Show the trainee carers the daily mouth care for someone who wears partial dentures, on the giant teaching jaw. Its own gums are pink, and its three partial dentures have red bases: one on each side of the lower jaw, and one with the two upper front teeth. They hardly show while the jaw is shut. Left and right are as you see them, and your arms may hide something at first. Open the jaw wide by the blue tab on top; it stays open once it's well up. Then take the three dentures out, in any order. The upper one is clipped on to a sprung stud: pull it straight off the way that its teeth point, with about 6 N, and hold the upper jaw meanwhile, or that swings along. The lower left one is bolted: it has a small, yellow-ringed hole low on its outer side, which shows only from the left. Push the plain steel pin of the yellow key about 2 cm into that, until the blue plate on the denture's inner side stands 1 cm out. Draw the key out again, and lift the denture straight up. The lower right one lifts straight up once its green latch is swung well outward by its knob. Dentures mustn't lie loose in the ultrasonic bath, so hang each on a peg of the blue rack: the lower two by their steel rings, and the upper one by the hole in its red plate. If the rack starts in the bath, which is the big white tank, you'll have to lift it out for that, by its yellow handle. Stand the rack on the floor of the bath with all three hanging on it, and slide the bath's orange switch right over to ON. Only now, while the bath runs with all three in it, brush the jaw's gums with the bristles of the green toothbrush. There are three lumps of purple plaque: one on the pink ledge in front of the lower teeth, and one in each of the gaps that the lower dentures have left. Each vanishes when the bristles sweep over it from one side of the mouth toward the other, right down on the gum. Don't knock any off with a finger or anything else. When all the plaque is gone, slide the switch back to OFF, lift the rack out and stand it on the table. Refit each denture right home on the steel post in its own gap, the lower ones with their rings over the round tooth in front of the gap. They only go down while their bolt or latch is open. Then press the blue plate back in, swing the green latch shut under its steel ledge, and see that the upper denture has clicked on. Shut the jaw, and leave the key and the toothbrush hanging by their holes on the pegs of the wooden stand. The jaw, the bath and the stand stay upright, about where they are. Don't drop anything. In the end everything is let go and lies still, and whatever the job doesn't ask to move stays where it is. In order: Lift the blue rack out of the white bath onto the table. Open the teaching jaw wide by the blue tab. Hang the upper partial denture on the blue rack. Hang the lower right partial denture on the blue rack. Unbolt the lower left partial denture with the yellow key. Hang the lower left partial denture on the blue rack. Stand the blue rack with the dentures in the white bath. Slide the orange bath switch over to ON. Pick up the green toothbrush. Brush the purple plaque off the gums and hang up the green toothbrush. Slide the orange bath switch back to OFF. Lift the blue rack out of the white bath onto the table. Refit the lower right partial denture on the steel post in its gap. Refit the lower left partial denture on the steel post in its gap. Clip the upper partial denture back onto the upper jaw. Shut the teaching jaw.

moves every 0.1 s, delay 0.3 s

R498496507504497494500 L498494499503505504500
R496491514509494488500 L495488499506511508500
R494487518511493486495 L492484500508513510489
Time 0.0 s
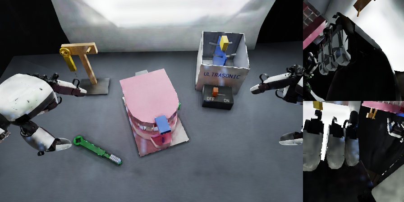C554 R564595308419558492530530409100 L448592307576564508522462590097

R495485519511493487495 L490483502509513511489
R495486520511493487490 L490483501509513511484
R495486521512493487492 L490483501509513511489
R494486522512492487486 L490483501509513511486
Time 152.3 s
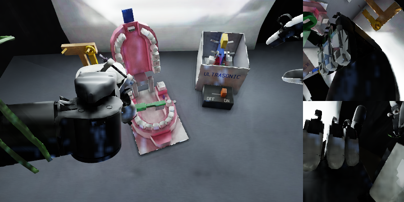C554 R559562318413547486544563436054 L479593313555581517465504594015

L498506517
L498505514501500501490
L499504512
L500503510501500501490
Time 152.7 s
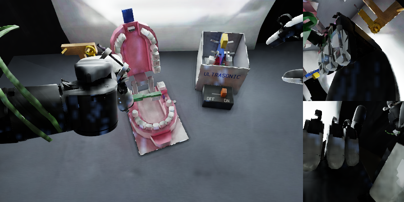C554 R559562318413547486544563436054 L477595321556581518466503594015

L499503509
L499502508501501500490
L499502508
L499502508501500501490
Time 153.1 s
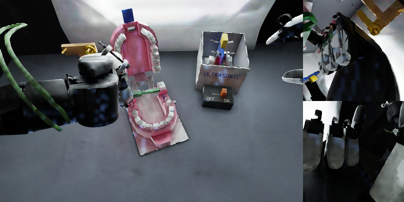C554 R559562318413547486544563436054 L476597325555581519465502594015

L499502505
L501501502
hold
hold
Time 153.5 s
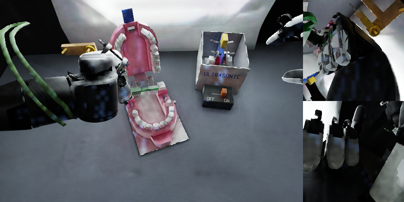C554 R559562318413547486544563436054 L475597327555582519465501594015

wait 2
L501508501
L501516502
L501521500
L502520500
L508515502
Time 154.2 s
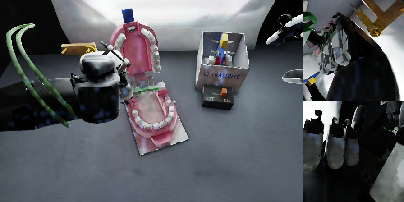C554 R559562318413547486544563436054 L475600328554582520465501594015

L513510504
L518505505
L522502505
L527496504500503497490
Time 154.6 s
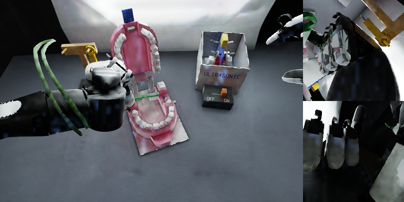C554 R559562318413547486544563436054 L476606328553582520464501593015

L531489505501504496490
L530474504501505495490
L527460504502505494490
L524469502502504493490
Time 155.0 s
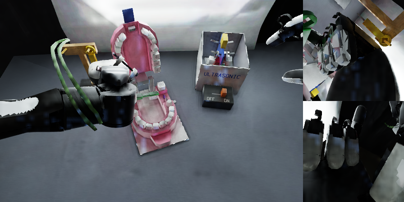C554 R559562318413547486544563436054 L476607330548585520461500592014

L519487500501503494490
L505500498
hold
hold
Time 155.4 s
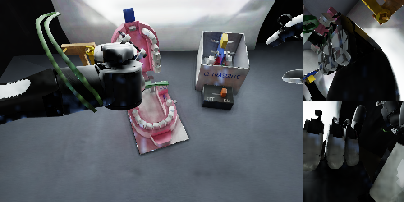C554 R559562318413547486544563436054 L485596331555581520466500594015

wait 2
L492501498501500499490
L487502497502500497490
L483503496502499498490
L485502497502499499490
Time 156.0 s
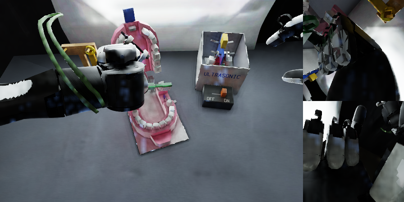C554 R559562318413547486544563436054 L484596331556581519466501594015

L489501498502500498490
L491501498
L491500498501500499490
L491500499
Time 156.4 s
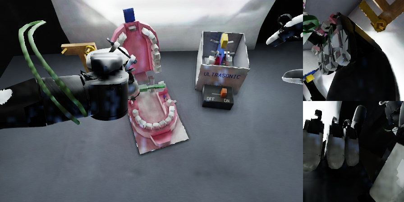C554 R559562318413547486544563436054 L479597330558578522465499594015

L492501498501500499490
L495501499
L497500499
hold
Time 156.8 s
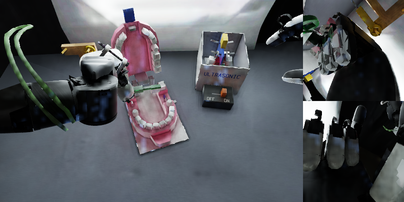C554 R559562318413547486544563436054 L476598329559577524464499593015

hold
hold
L502507500
L502515500
